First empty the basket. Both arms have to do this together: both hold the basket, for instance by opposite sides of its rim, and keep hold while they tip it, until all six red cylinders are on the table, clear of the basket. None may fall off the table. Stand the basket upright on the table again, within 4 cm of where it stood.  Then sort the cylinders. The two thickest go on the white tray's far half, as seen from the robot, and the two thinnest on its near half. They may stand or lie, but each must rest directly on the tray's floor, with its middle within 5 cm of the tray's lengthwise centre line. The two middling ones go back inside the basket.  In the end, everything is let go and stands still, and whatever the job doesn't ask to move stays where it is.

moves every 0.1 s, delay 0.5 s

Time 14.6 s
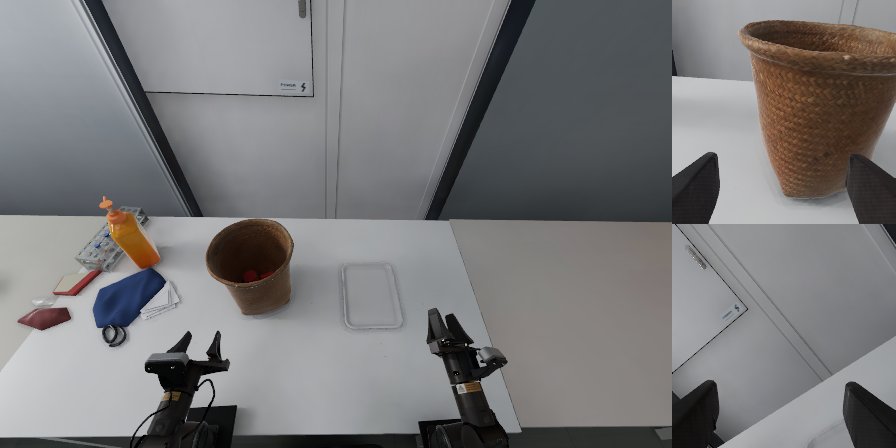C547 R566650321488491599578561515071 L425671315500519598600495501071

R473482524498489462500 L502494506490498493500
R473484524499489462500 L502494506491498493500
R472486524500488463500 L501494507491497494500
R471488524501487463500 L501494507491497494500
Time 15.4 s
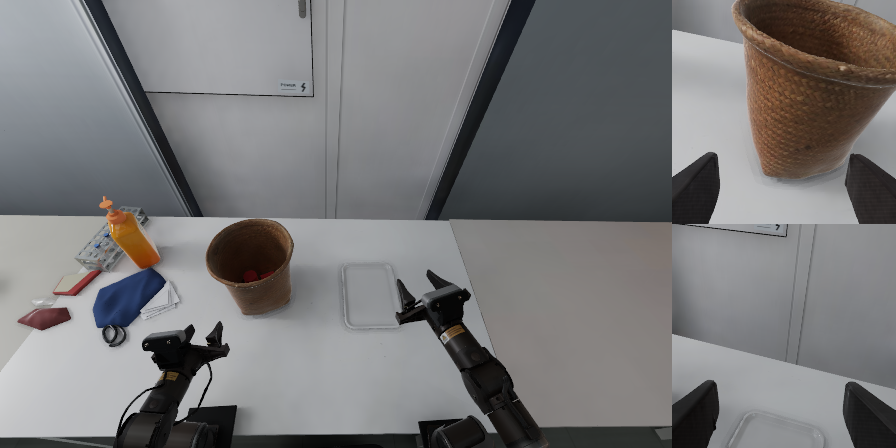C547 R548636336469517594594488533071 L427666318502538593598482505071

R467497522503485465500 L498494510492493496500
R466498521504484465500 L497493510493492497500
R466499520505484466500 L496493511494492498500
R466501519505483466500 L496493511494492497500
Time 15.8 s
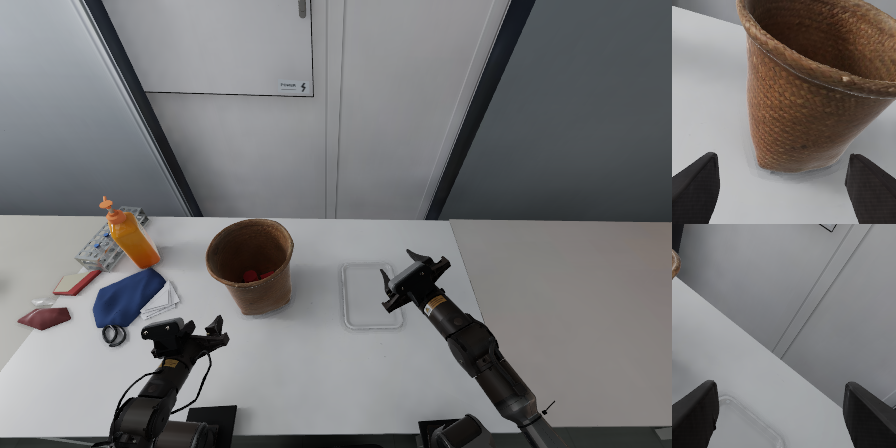C547 R537632344464529589575453546071 L427664320502546589597476510071

R465503518505483466500 L496493512494491497500
R464505517505483467500 L498494512494492498500
R464507516506482468500 L497494512495491498500
R463509514506482468500 L497494512495491499500
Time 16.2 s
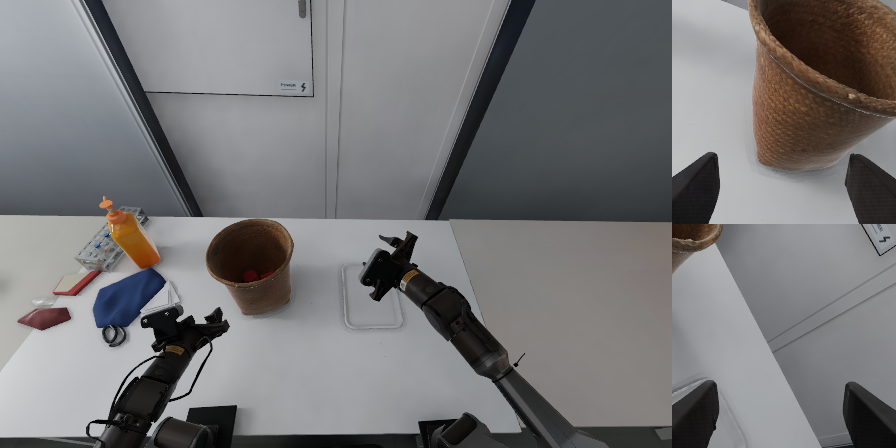C547 R525632351461542582542428556071 L426661323498553585594473519071

R463510512506481468500 L497494513495490499500
R463512510506481468500 L497494513496490499500
R463513508506481468500 L497494513496490499500
R463515506507481469500 L497494514497489500500
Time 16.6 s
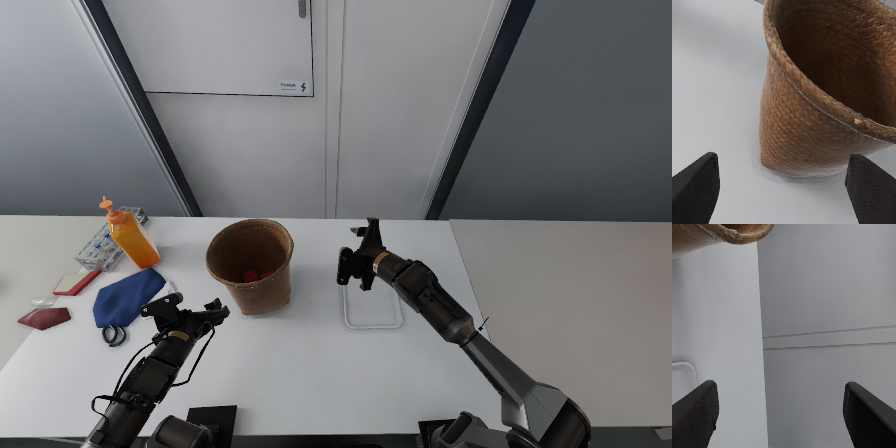C547 R512634357462552576501417556071 L425659327492558581592472529071

R463517504507480469500 L497494514497489500500
R464519502506480469500 L498495514498489501500
R464520500506479469500 L498495514498489501500
R466521497506480470500 L499495514499489501500
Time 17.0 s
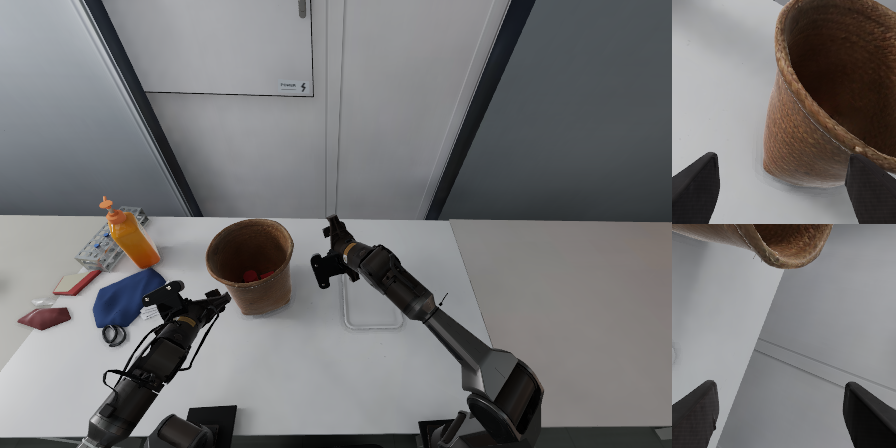C547 R499638361464560571460421547071 L424656330485562577588472540071

R468522495506480471500 L498494514499488501500
R474519494505483475500 L499495512499490501500
R479516495504486479500 L499496510500491501500
R490508497503492487500 L500499507500495502500
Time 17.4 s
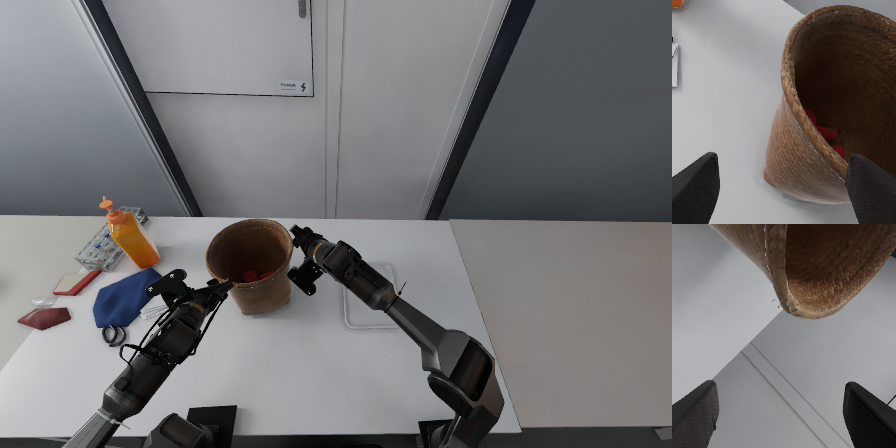C547 R485645362469567567426439527071 L424654335477564573582473550071

R498502499502496493500 L499499504500497501500
R502497501 L499499502
R503496502
R503496503
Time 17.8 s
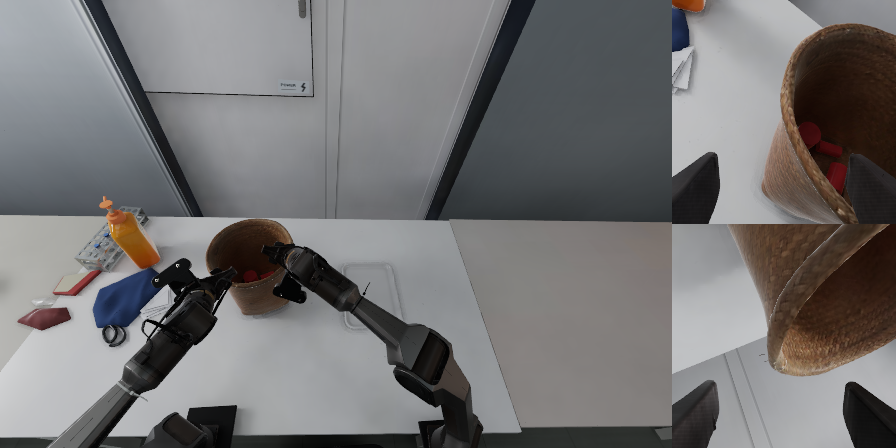C547 R473653359474573564407463505071 L424653339468565569576475559071

R503497502 L499501501
R503498502
R502499502
hold
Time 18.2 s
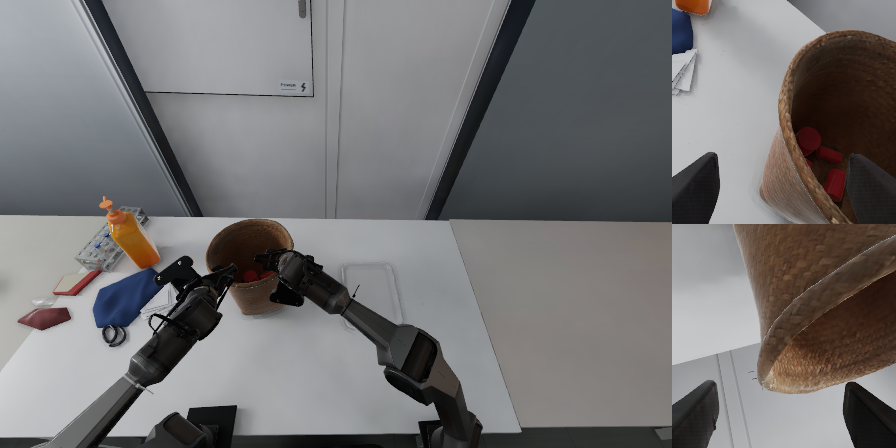C547 R470655358476574563405470499071 L424652340466565568575474561071

hold
hold
hold
hold
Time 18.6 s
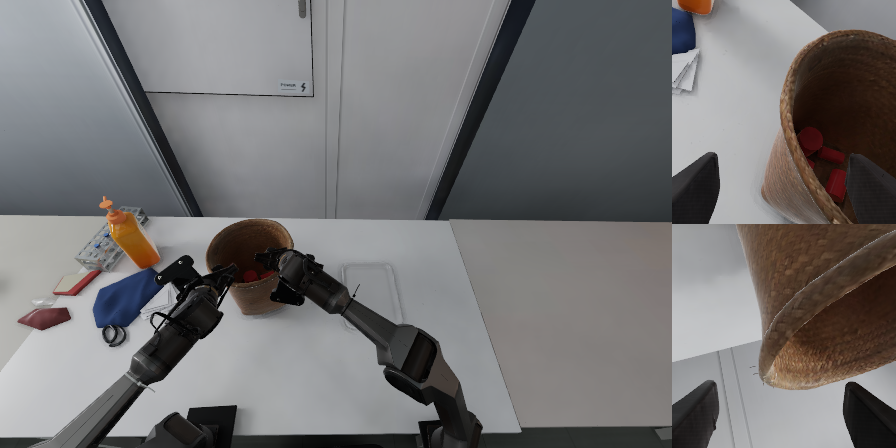C547 R471654359477574564404471499071 L424653340465565568575475562071

R499501510502502500474 L498502512500501500473
R498502520505503500474 L496503523500501501473
R498510524505505499487 L495508529500502500487
R498516523504506498500 L497512528501503499500
R495525520501506499500 L495524526501503499500
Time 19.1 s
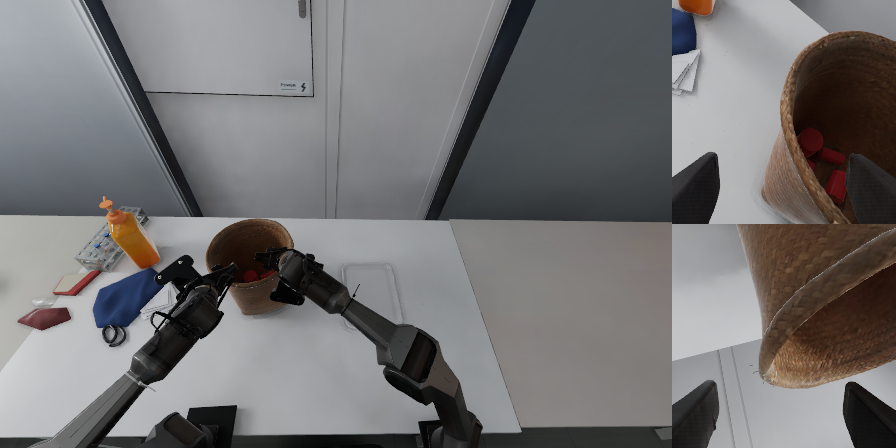C547 R471654359477574564404471499071 L424653340465565568574475562071

R493531518499506499500 L493534526
R494531518498505499500 L491539523
R496529518498504499500 L491537522
R500523516499503500500 L493528518
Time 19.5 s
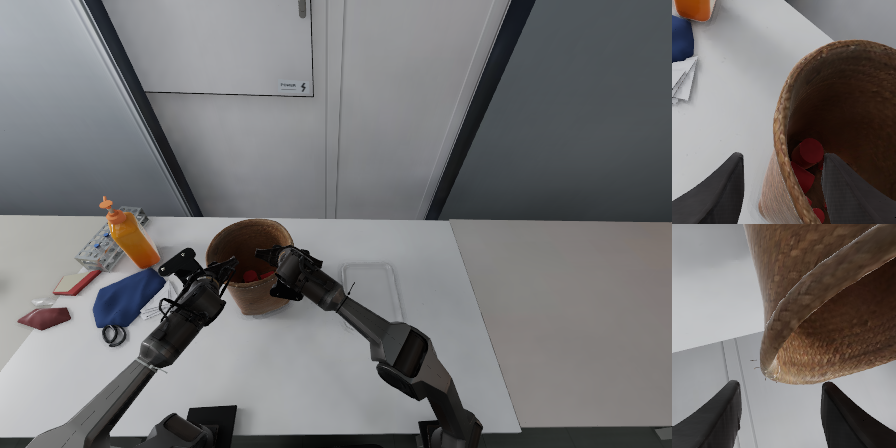C547 R471656364481572567404473501046 L422654347464565567574477563045

R501517513499502500500 L495523514
R500508508 L497514508
R498502505 L499507503
R497499502 L499503500
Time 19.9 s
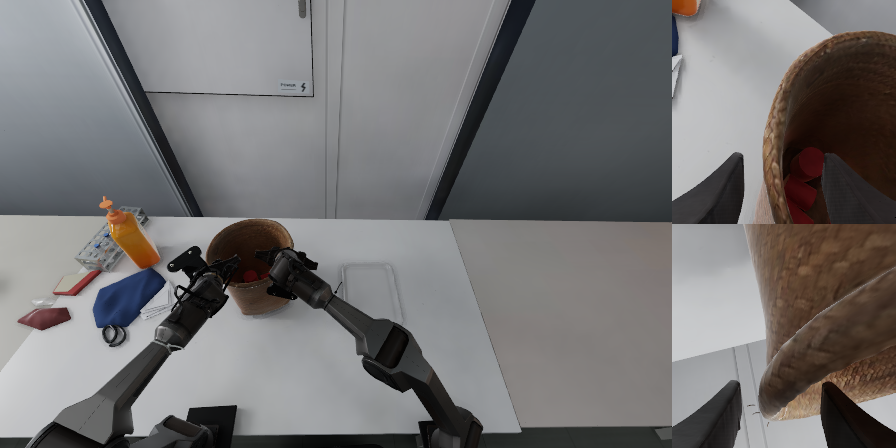C547 R469667370486572568403476506046 L419665355465565567575477562045

R497497501 L499503499
R497498500 L500503499
R497498500 L500503499
R498498500
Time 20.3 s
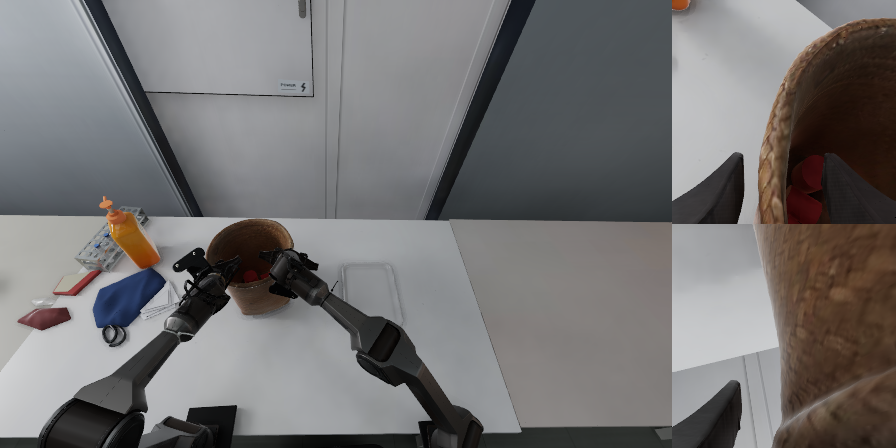C547 R470673374490574567403478509046 L417671359465564568576476561045

R498498500
R498499500
hold
hold
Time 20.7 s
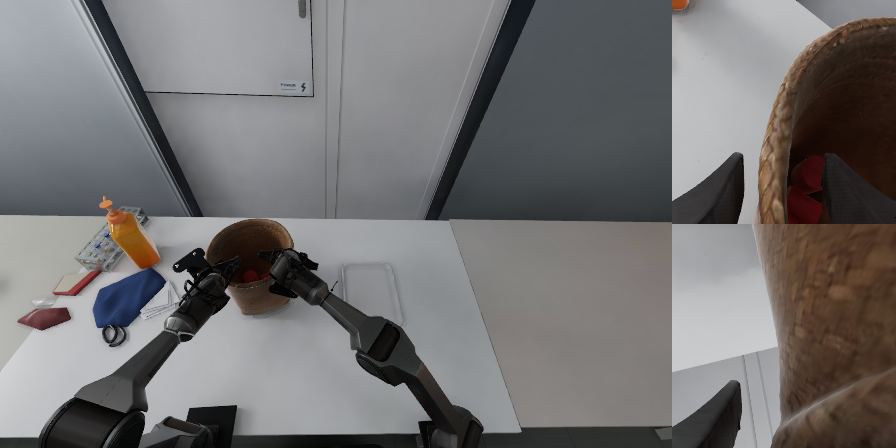C547 R469673374490574567403478509046 L417671359465564568576476561045

R500499500499500501460 L500501499500500500460
R500500500500500501460 L500501499500500500460
R500500500500500500471 L499501499499500500471
R499499501501498499487 L503503499497504504485
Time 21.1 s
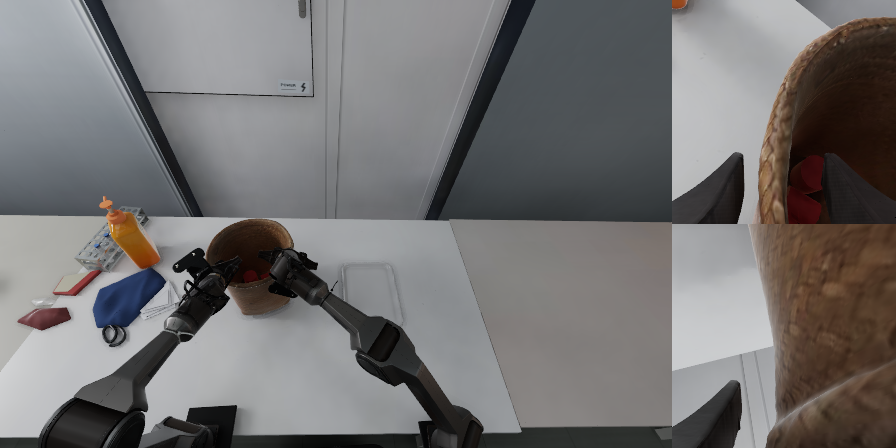C547 R469673374489573567403477508046 L417672359466564568576476561045

R498499500501496497488 L502503500497505505486
R498500500501496497488 L502503500497504504486
R498499500501496497490 L502503500497504504490
R498499500501496497490 L502502500497504504490
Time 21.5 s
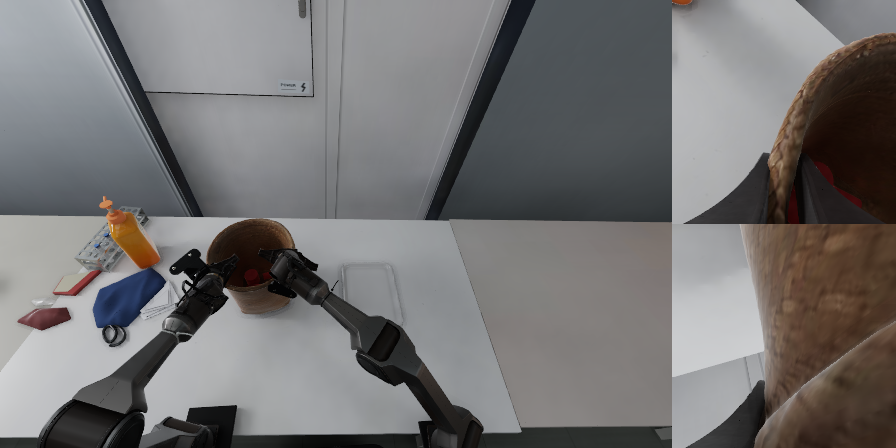C547 R469673374489574567404474512014 L416671359465564569571471564015

R499499500501496497490 L502502500497504504490
R499499500501497497490 L502502500498504504490
R499499500501497498490 L502503500498504504490
R499499500501497498490 L502502500498504504490
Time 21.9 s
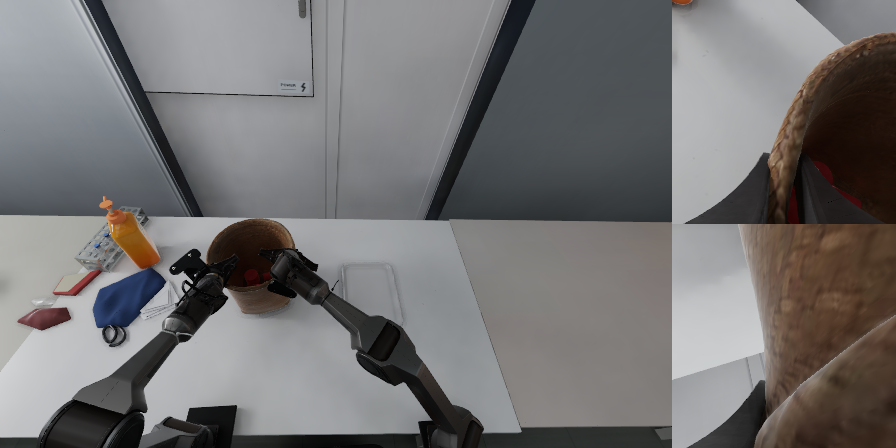C547 R469673374489574567404474513014 L416671359465564568571471564015

R500499500501498498490 L502502501498504504490
L502502501498504504490
R501494502500498502490 L503491500498502506490
R502488503500498506490 L505479499499500508490
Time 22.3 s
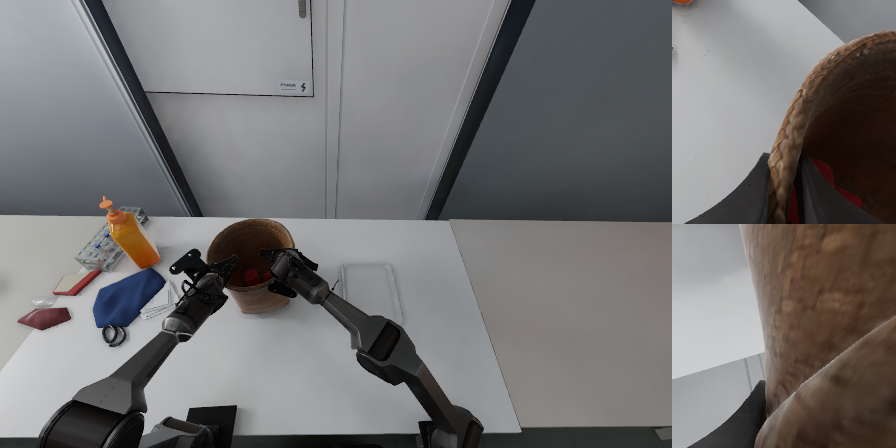C547 R469673374488574566404474512014 L416671359465564568572471564015

R507479510501499512490 L511460510500501514490
R512469517502502518490 L515441522502503518490
R512468527503505525490 L516432537505504523490
R509472533503507530490 L516431545506504526490
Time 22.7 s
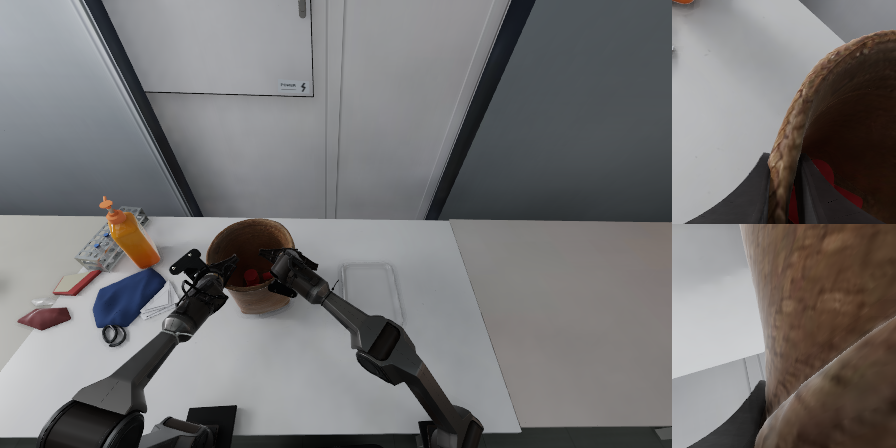C547 R469673374488574566404474511014 L416671359465565568571472564015

R504484536502507533490 L514439548506504528490
R499492537501507534490 L513446549505505530490
R496501534500507535490 L515454547504505531490
R495505533499508536490 L517459546504505531490
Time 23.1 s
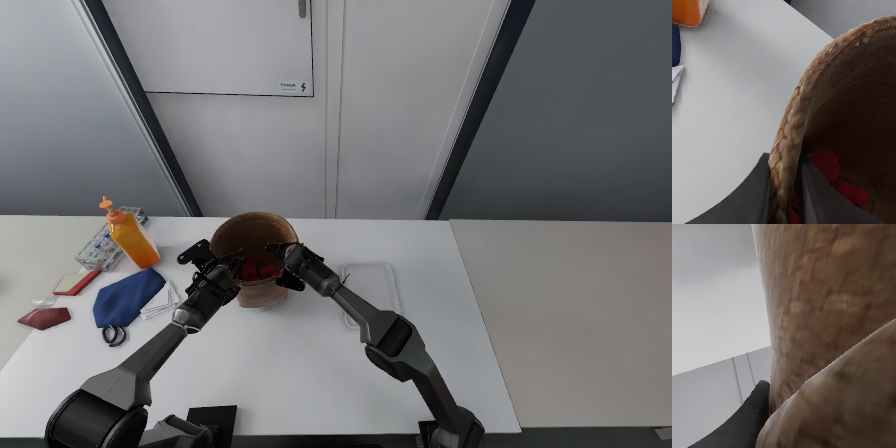C547 R473671380480573566406468507014 L420662361457562566575483564015

R494510527498509537490 L520465541503506531490
R494513520497509537490 L523469536501507531490
R495515510495511537490 L526474530499508531490
R496516503494512536490 L529477525498509530490
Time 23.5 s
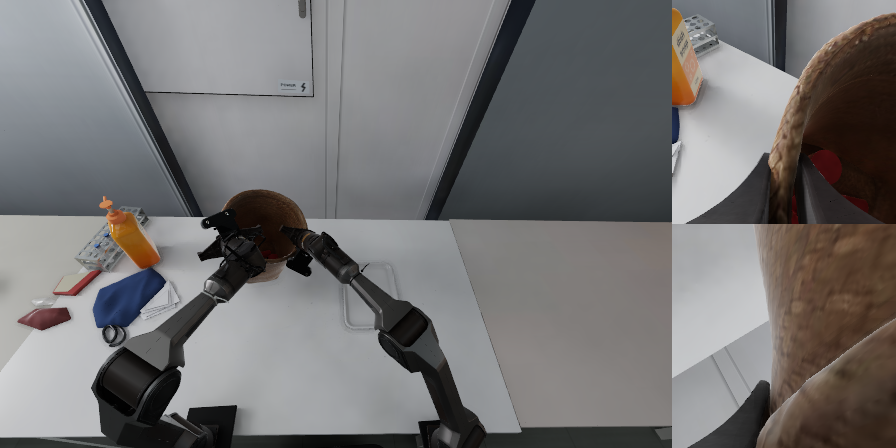C547 R476670392464563569419443510014 L427648377446547569580504560015

R498514489491515533490 L531481518496512527490
R500512478489516531490 L532484511493513525490
R502510459486518528490 L533486499490514522490
R505505446484519526490 L533486489488515520490
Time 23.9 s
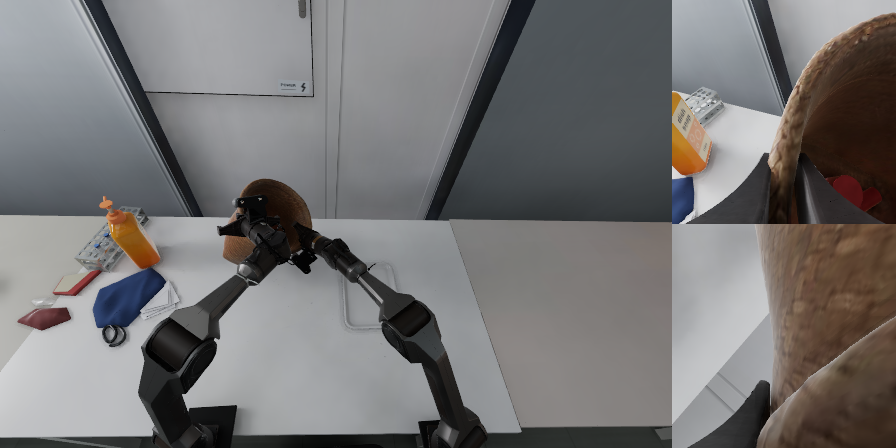C547 R476680401451552570442421518014 L436643390439530574579532552015

R505502437483518523490 L532489480487515517490
R502501432482517522490 L529493475487514515490
R498500430482516521490 L527497471486513514490
R496500430482517521490 L526500470486513513490
